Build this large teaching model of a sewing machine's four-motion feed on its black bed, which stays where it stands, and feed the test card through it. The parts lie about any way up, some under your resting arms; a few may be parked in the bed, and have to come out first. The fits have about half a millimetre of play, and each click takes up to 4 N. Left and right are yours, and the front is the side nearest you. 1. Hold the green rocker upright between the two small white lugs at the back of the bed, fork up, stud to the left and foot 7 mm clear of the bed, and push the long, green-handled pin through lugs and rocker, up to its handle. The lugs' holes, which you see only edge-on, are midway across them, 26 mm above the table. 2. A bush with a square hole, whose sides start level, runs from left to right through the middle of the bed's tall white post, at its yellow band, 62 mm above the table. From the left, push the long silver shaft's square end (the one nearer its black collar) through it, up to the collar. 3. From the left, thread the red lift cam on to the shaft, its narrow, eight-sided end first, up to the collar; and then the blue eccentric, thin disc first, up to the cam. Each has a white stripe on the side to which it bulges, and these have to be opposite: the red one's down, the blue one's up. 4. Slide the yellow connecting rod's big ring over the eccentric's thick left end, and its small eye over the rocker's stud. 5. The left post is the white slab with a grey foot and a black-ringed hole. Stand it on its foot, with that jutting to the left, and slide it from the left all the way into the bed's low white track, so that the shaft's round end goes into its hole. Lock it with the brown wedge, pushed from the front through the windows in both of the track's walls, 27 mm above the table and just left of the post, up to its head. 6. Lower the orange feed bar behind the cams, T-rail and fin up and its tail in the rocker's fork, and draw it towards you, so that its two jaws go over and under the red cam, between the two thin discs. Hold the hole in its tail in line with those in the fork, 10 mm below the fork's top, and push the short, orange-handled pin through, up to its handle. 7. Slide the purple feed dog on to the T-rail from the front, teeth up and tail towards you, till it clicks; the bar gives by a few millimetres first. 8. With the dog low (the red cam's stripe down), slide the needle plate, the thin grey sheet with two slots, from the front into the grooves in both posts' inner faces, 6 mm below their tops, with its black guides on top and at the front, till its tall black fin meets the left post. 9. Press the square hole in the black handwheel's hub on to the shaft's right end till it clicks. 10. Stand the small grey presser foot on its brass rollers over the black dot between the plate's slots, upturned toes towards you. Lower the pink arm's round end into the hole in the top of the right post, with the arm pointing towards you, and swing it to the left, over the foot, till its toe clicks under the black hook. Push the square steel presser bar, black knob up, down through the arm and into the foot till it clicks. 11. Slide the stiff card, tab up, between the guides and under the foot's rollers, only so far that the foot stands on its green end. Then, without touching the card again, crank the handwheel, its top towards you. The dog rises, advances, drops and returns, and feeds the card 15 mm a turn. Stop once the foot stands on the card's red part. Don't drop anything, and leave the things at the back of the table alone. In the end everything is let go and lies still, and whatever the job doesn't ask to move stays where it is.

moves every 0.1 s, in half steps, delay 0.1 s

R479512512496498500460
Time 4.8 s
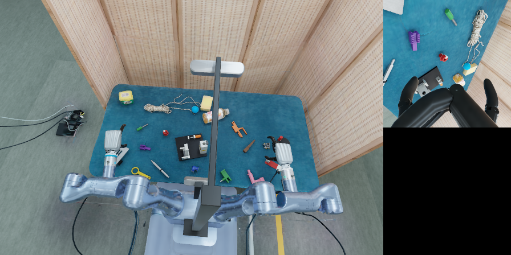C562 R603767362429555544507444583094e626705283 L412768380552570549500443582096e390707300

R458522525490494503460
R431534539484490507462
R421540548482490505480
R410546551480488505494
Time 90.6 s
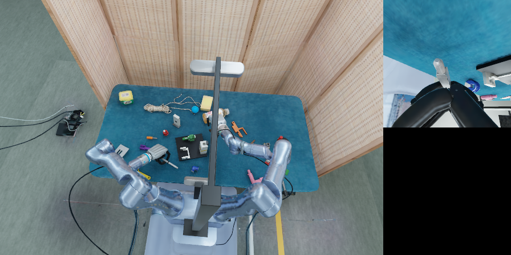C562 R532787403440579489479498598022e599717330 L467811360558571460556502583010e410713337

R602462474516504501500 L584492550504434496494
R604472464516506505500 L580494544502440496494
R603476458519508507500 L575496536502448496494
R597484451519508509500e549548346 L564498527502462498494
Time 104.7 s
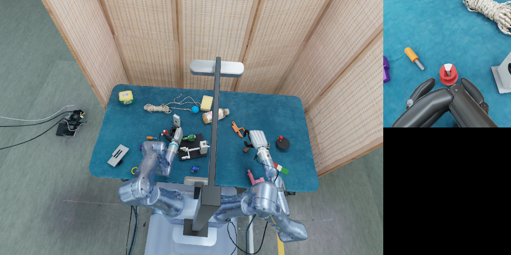C562 R577779380428566523496464593023e598744259 L466810406440570538565515575038e462730345

L492508503
L494508502
L494510504
L492510505e478510496
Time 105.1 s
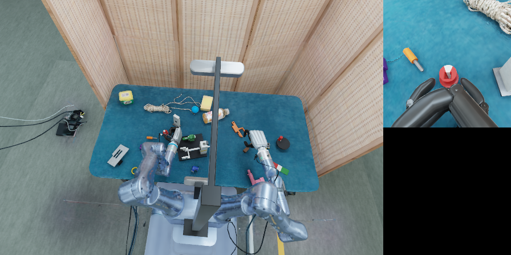C562 R577779380428566523496464593023e598744259 L465812407440570538565515575038e461731345

L492510505e476512496
L488508507
L490506507
L492508505
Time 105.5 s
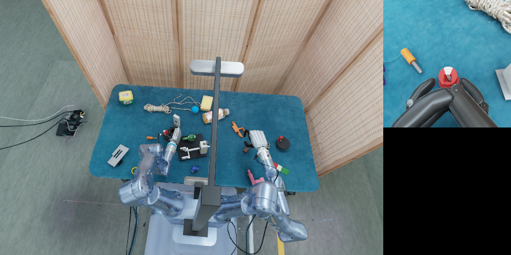C562 R577779380428566523496464593023e598744259 L463814408440570538565515575038e458734344

L492510505
L492510505
L492508505e481510493
L494508502e479510494
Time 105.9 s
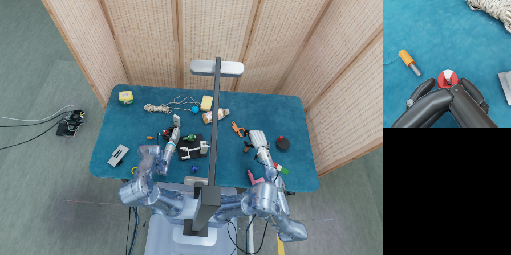C562 R577779380428566523496464593023e598744259 L462815409440570538565515574038e457735343

L492504505
L494500504
L498500502500500500460
L498500502500500500460
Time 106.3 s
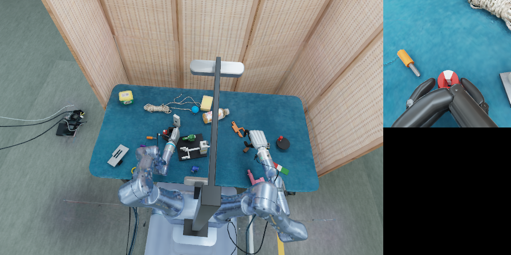C562 R577779380428566523496464593023e598744259 L461816409440570538565516574034e454736342

L498500500500500500474
L498500500500500500474
L498500500500500500474
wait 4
L502476498
L502452496500498496490
L507450485494488474490
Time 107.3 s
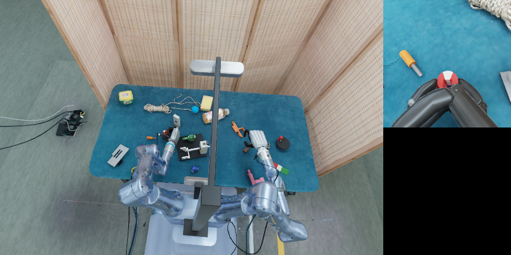C562 R577779380428566523496464593023e598744259 L461814409440571538565516574030e453733344

L512462469489478457490
L515478459486474451490
L515488457484474447490
L515494455484474447490e450488502
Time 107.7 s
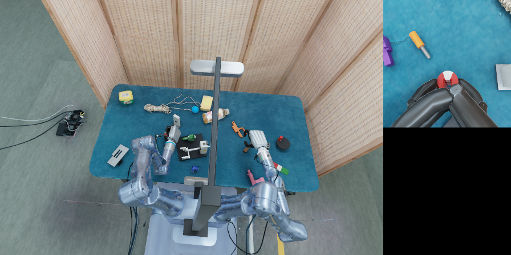C562 R577779380428566523496464593023e598744259 L465808402462589523557503582030e449725349

L517494457486474447490e448494496
L519498454484474445490
L517500457484474447490
L519502456484474449490
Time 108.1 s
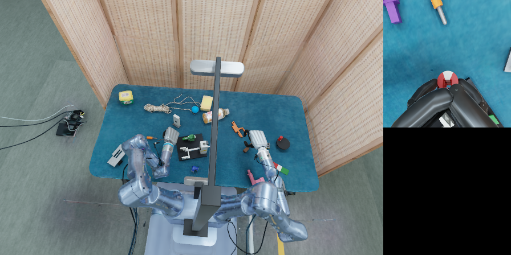C562 R577779380428566523496464593023e598744259 L468807392497600507539494592030e439723348

L519502454484476447490
L521502454486476447490
L519504456486476449490
L521504458486478451490
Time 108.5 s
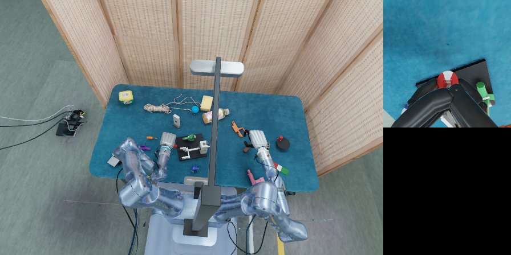C562 R577779380428566523496464593023e598744259 L473808382536593499519493598030e430725344

L519504462487478455490
L522504466487482461490
L524504470487484465490
L528504476492488471490
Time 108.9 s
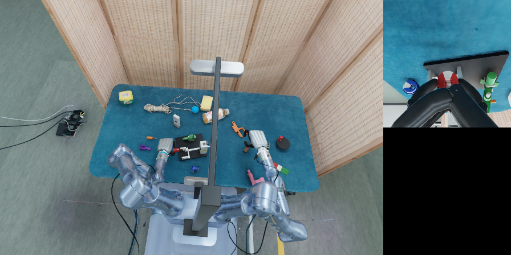C562 R577779380428566523496464593023e598744259 L477809375564577499502500600030e423729338

L529502482494490478490
L525502492497496488490
L522500502
L514500503
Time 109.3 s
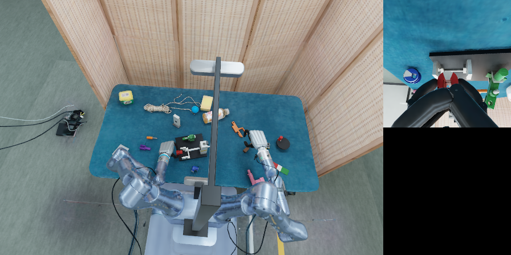C562 R577779380428566523496464593023e598744259 L482809372573568500497503600030e422732336

L506502502
hold
hold
hold
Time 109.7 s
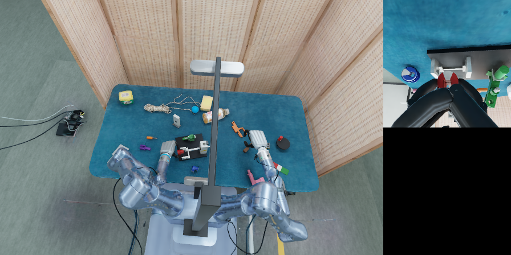C562 R577779380428566523496464593023e598744259 L483809372574568500498503600030e423732336

hold
hold
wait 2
L506500500500498502490
L510498501
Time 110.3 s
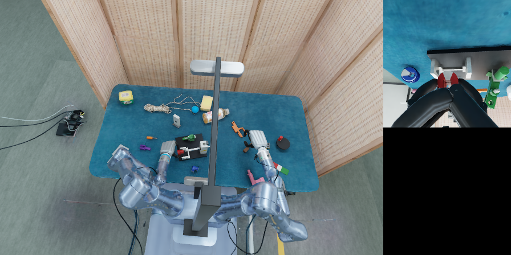C562 R577779380428566523496464593023e598744259 L483810372573568500497503600030e423732336

L510498501
L506498502
L504500502
L504500502
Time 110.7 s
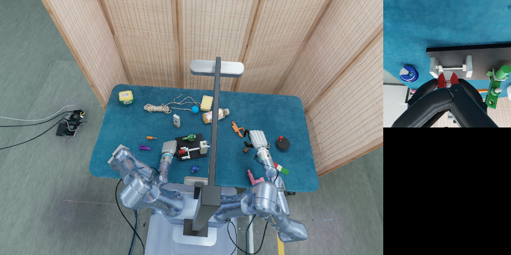C562 R577779380428566523496464593023e598744259 L485809372573568500497503600030e425733336

L504500502
L504500502
L504500502
L504500502
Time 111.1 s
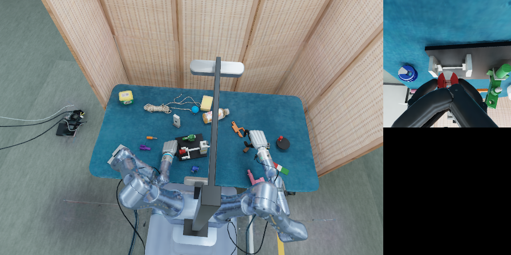C562 R577779380428566523496464593023e598744259 L486809373573568500497503600030e426734336

L508498501
L512498503
L512500503
L510500503
